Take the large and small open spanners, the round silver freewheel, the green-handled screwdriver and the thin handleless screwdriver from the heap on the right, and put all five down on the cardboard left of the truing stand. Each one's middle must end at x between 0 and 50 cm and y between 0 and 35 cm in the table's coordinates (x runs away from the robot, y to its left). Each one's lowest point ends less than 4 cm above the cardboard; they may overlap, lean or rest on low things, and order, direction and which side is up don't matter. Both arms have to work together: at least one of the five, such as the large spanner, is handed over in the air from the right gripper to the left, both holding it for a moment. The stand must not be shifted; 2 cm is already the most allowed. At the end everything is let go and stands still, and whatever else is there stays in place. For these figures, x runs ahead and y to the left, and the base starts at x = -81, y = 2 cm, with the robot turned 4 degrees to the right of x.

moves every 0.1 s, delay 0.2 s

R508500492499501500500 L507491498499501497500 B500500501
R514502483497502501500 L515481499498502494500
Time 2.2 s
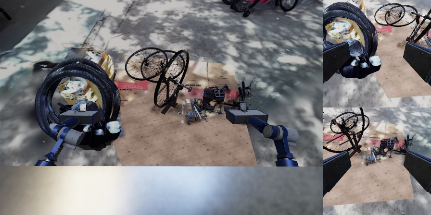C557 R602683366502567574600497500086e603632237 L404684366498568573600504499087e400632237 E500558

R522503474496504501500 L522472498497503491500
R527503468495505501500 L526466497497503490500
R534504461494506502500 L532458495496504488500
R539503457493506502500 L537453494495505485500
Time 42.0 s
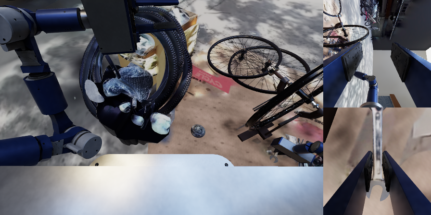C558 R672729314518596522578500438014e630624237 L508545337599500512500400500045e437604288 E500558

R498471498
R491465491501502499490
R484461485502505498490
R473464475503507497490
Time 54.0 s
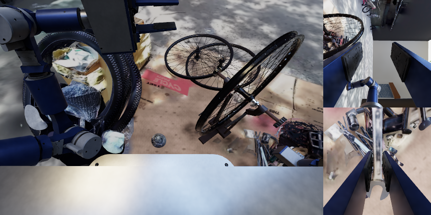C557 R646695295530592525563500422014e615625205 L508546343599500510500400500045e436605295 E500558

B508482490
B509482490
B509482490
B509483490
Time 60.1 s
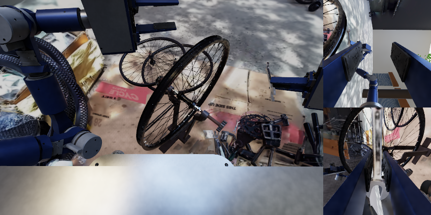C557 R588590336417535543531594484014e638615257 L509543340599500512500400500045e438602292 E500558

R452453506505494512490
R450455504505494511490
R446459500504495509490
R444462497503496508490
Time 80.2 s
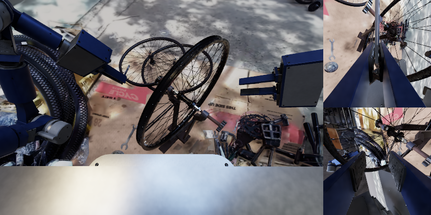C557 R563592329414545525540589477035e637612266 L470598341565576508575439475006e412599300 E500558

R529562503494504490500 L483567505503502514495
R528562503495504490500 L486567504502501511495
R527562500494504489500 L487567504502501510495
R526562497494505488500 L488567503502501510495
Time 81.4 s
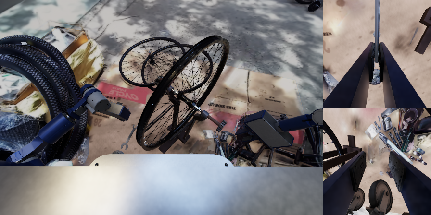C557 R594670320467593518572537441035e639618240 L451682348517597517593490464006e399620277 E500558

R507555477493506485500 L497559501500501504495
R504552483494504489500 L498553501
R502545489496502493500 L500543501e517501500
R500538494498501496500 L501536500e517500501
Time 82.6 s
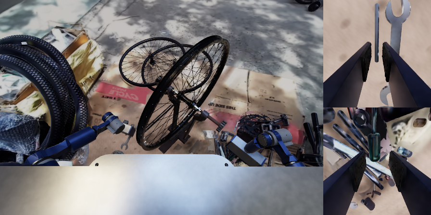C557 R600714305503600503570500428036e623626237 L447727349507598518593500463017e411621276 E500558

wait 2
L500493500
L500486500
L500478499
L499473499
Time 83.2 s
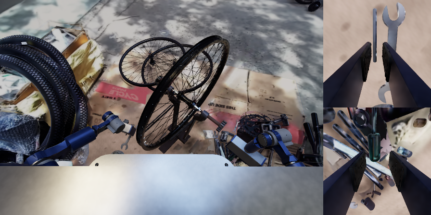C557 R600714305503600503570500428036e623626237 L448725349508598519593500462017e410622276 E500558

L499474500
L499477500
L499488499
L500497499
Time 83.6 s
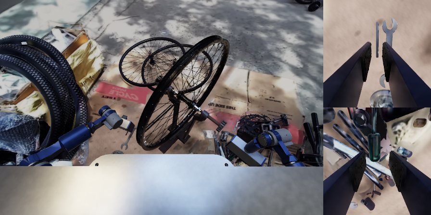C557 R600714305503600503570500428036e623626237 L448715350507598520593501462017e407622274 E500558

hold
hold
hold
R499503501
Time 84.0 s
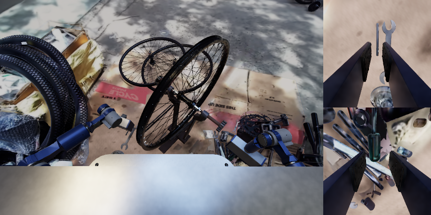C557 R600714305503600503570500428036e623626237 L448711350507598520593501462017e406623274 E500558

R499505501
R498505501
R498504501
R498504501
R498505501500501499500
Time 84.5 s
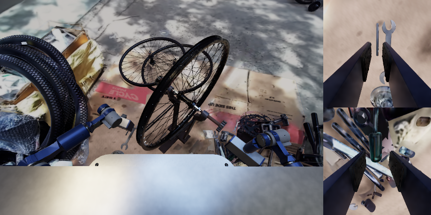C557 R599715305503600504570500428036e622626237 L448711350507598520593501462017e406623274 E500558

R498504501
R498504500
R500504500
R500505500
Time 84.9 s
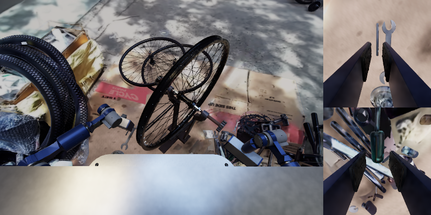C557 R598717306504600503569500428036e621627237 L448711350507598520593501462017e406623274 E500558

R500505500
R500505500
R500505500
R500505500
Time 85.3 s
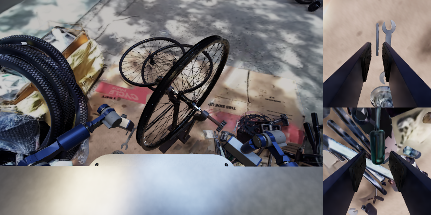C557 R598719306504600504569500428036e620627237 L448711350507598520593501462017e406623274 E500558

R500505500
R500504500
R500505500
R500504500
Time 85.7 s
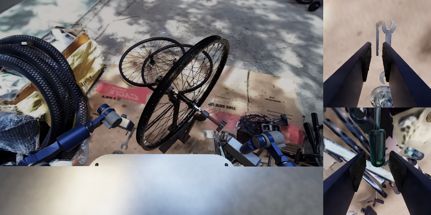C557 R598721306504600504569500428036e619627238 L448711350507598520593501462017e406623274 E500558

R500503500
R500502500500500500464
R500501500500500500464
R500500500500500500479
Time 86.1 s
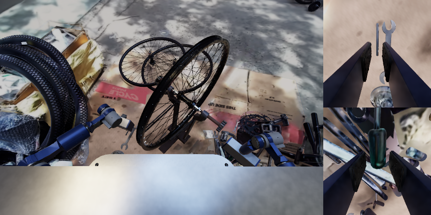C557 R598722306504600504569500428029e619627238 L448711350507598520593501462017e406623274 E500558

R500500500500500500479
R500500500500500500479
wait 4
R500493500 L500492500
R500486500 L500483500
R500476500 L500476500500500498500
R501468500 L501471500
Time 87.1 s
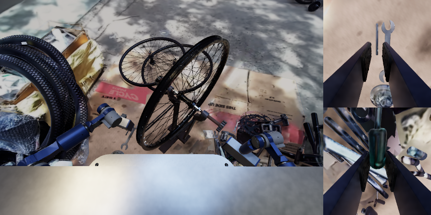C557 R597720306504600504569500428022e619627238 L448709350507598519593501462017e405623274 E500558

R499459504501499502490 L502465499499500497500
R499453506502498504490 L504460499499499495500
R497447515505496510490 L504454498499499495500
R494443522508494516490 L506450498498499494500
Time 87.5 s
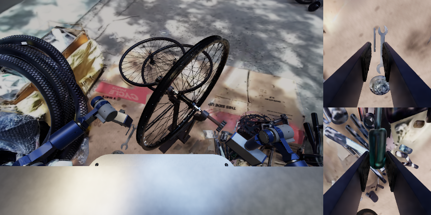C557 R597705307501600505570503429022e624625238 L449696349512598518593496462017e402622274 E500558

R493442526510493519490 L507449498498499493531
R493442528510492520490 L508448498498499492531
R493442529510492520490e513493508 L508448497498499492511
R492442529510492520490e507496512 L508448498499499493500
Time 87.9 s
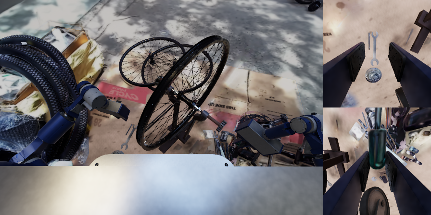C557 R594681316476596515573528437022e634621239 L452674348521597516592486464042e400620277 E500558

R489441525509493520490 L508448498499499493500
R487440523509493519490 L508447498498499492500
R483439517508494517490 L509447498498499492500e514489516
R481438513507494516490 L509447497499499492500e516488517
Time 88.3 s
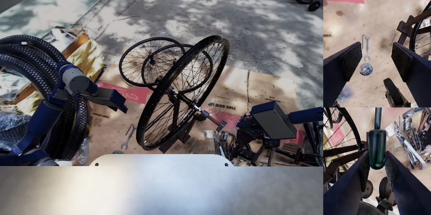C557 R589655328447582524567557452022e638618244 L454652346531594514591475466047e402616283 E500558

R478439506507495514490 L510447497499499492500
R475440502506496512490 L509448498498499492500
R473441498505495510490 L511448498498499491500
R473440497505496509490 L513447497498499490500
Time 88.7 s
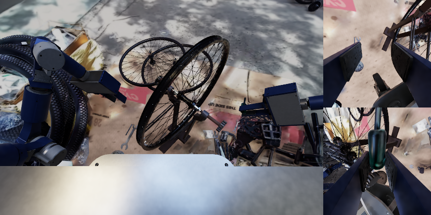C557 R581630332429565526555575463022e638617252 L458630345541590512588464469047e407610290 E500558

R473440496506496510490 L517448496498498487500
R472441496506496510490 L519449496497498485500
R472441496505496509490 L523451496496498483500
R472441496505496509490 L525451496496498482500
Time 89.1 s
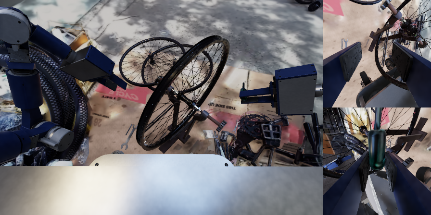C557 R569604330419552526545585472022e636615262 L464608344556582510581448474047e414603297 E500558

R472441496505496510490 L528453496496498480500
R473440496505496510490 L530454496495497479500
R471441496506496510490 L530455495495497478500
R468443497506496510490 L531455495495497478500
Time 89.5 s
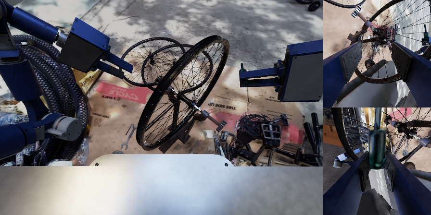C557 R559583328412540524536591479022e633611272 L474590343574567508567429479047e421598300 E500558

R460448499506495511490 L531455495495497478500
R454453502506495512490 L530455495495497478500
R453464505506495512490 L532456496495497478500
R453472506506496511490 L534458496495497479500
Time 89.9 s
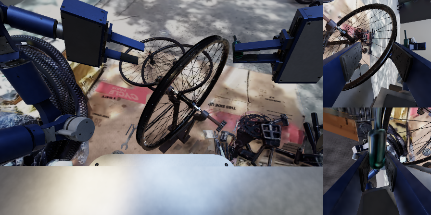C557 R542556328405522521520597490022e624606286 L488568341593537508538408490047e434597297 E500558

R457482506504496509490 L535464497495497482500
R463487506503496508490 L536470499496498485500
R472492505502498506490 L535479500497498489500
R479494503502499505490 L533486501498499493500
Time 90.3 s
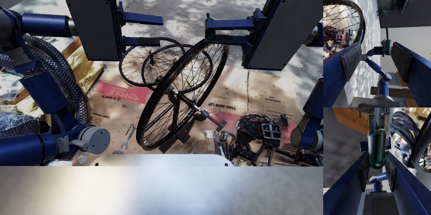C557 R526547330402508516507600497022e610606292 L501553339599512510512401497047e447597291 E500558

R489497502501499503490 L528492502499500496500
R497500501 L525496502
L519499502
L513500501
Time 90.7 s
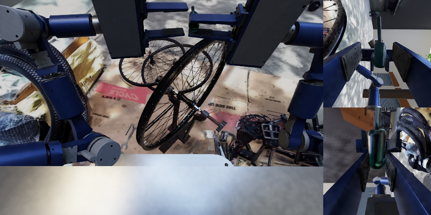C557 R517544332401500514500600500022e602608292 L516545340599500512500400500047e457595284 E500558

L506500501500499499460
L502500500500499499460
L501501500500500500475
L500501501500500500479
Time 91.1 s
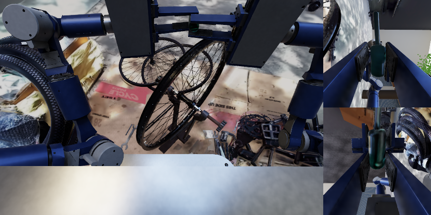C557 R517544332401500514500600500022e602608291 L520545340599499512499400500024e459595282 E500558

L500501500500500500479
L500500500500500500479
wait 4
R500500500500500500522
R500500500500500500522
R500501499500500500512
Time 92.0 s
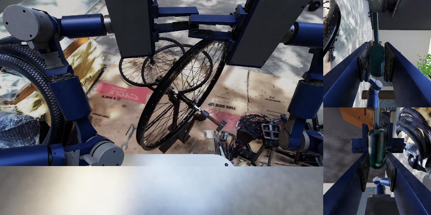C557 R517544332401501514500600500022e602608291 L521545340599499513499400500022e459595282 E500558

hold
hold
hold
R511500499 L488501498
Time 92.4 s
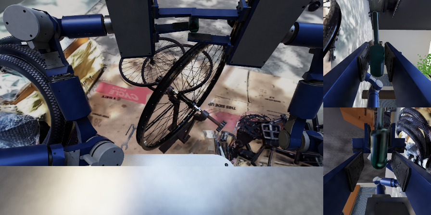C557 R517544332401500514500600500043e603608291 L521545340599499512499400500022e459595282 E500558

R523501497500500499500 L477502497500500501490
R535504495500501496500 L467509498501501504490
R542507492499502494500 L460514498502501507490
R547519491498504488500 L455527499504502514490
R551530490497506483500 L452538501505503519490
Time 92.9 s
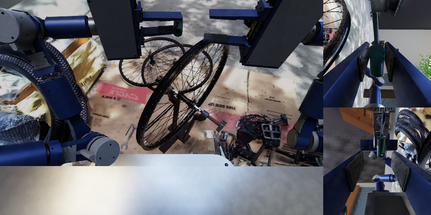C557 R528544330401503515503600500043e610607291 L510548339599503512503400500022e453596286 E500558

R546543495497506483500 L455548504506503523490
R539554499497505484500 L459553505507504527490
R534560502497504487500 L460556506506504528490
R531561504497504488500 L460556507506504528490
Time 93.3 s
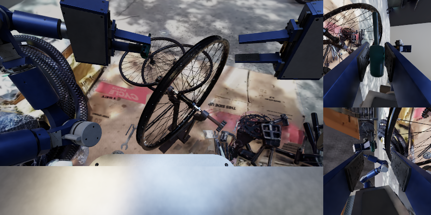C557 R547559327406525522525597495043e627605285 L491565340594532509533406491022e437597295 E500558

R529563504497504489477 L461557506507504528490
R529562504498504489477 L461557506507504527490
R528562503497504489491 L464558506506503525490
R528563503497504489500 L467561506505503523490
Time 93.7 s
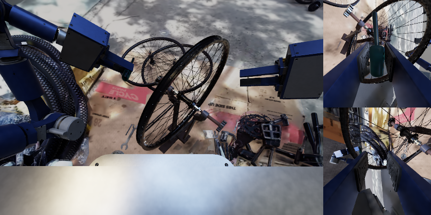C557 R560584329413542526541591490026e634611271 L475589342574566508566428478022e422598300 E500558

R529563504497504489500 L471563504504503520490
R529562504497504489500 L473564504503502517490
R528562503497504489500 L477565503503501514490
R528562503497504490500 L481566503502501511490
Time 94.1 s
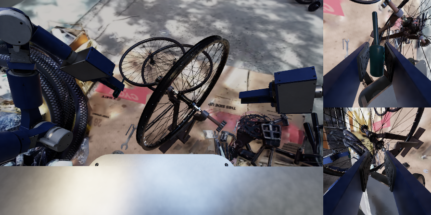C557 R572611330423557528555582485021e637616258 L462615344550586510584455470022e411605296 E500558

R529561506497504488500 L482566502502501510490
R529561507497504486500 L482566502502501510490
R529560510497505484500 L483567502502501510490
R529561513496506482500 L483566502502501510490
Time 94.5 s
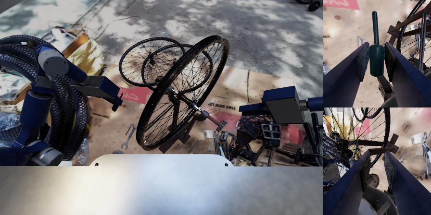C557 R585637333436570531567571478021e638618249 L454642346535593513590471467022e403614285 E500558

R529559517496507480500 L482566501502501510490
R529557519496507478500 L482566501502502510490
R529557521495507477500 L484566501502502509490
R528556522495508477500 L485566502502501508490
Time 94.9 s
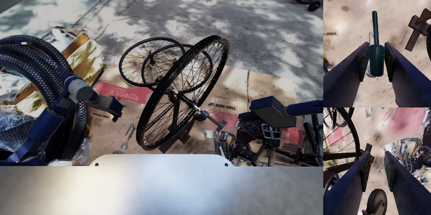C557 R596659338457585531580551469021e638617248 L447667347524596516592483465022e398620277 E500558

R526556521496507478500 L488565501501501507490
R524557520497506479500 L490565501501501506490
R518555516497505484500 L494559501501500504490
R513551512498504488500 L496554500
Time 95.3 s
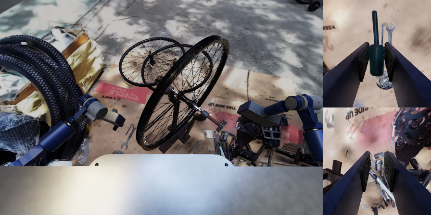C557 R610687348496596527588516455021e630619258 L440698348511598518593497463022e398623271 E500558

R507544507499502492500 L499543500
R503537504499501496500 L500535500
R501528502 L501525501
R500520501 L501518501
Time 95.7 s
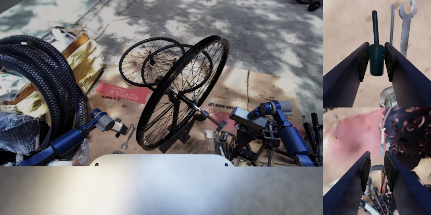C557 R616708353513596524587501450021e620621264 L438720347508598518593499463022e402624271 E500558

R500510500 L501509501500501501514
R500503500 L500502500500501501511
hold
hold
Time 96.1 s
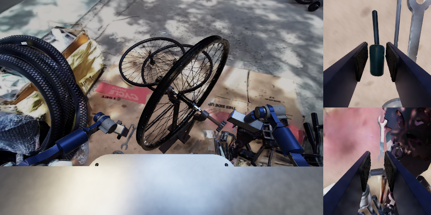C557 R616715353514596524586500450021e617621266 L438726347508598518593500463031e405623272 E500558

hold
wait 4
L500493501
L501486500
L500478500
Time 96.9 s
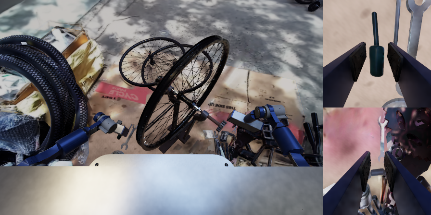C557 R616715353514596524586500450021e616621266 L439726348508598518593500462033e405623272 E500558

L499473500
L499474499
L499477499
L499488500
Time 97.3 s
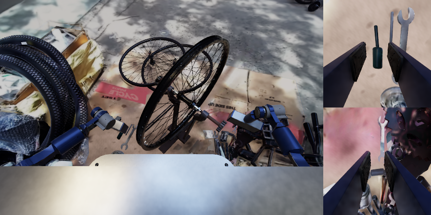C557 R616715353514596524586500450021e616621266 L439715349507598519592501462033e402624271 E500558

L500497500e503502497
Le503502497
hold
hold
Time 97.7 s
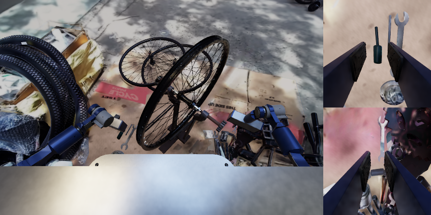C557 R616715353514596524586500450021e616621266 L439711348507598519592500462033e401624270 E500558

hold
R499506503
R500512506
R500517504
R499520502
